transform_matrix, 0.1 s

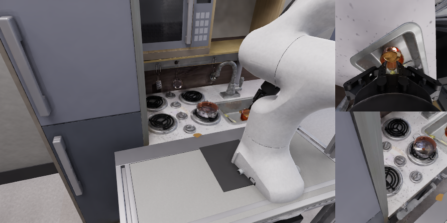R 336 -246 65, 18 33 -93, -87 49 0, 29. Camera -308 359 588, 79 -22 -57, -27 -96 0
matrix: -0.461 -0.869 0.181 0.336 -0.805 0.495 0.327 -0.246 -0.373 0.005 -0.928 0.065; gripper: 0.029

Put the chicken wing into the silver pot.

matrix: -0.463 -0.869 0.176 0.334 -0.804 0.495 0.330 -0.243 -0.373 0.011 -0.928 0.065; gripper: 0.028
